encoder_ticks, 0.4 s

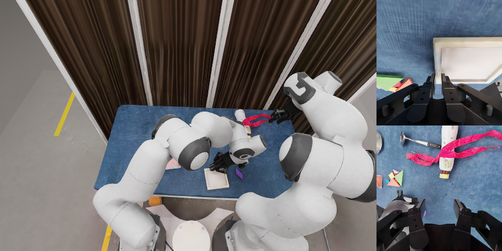R joints -43 3 20 -120 19 113 -93, 504 -385 270, 0 35 -94, 28 -90 -33, 50. L joints -36 42 -20 -104 28 102 -38, 333 -95 26, -13 64 -76, -98 -19 0, 11. Camera -127 35 1111, 56 2 -83, 7 -100 2
1561,2086,2276,686,2265,3337,995,50,1638,2526,1826,868,2372,3210,1619,11

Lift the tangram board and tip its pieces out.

1561,2086,2277,686,2265,3337,995,50,1641,2511,1824,860,2369,3207,1621,24
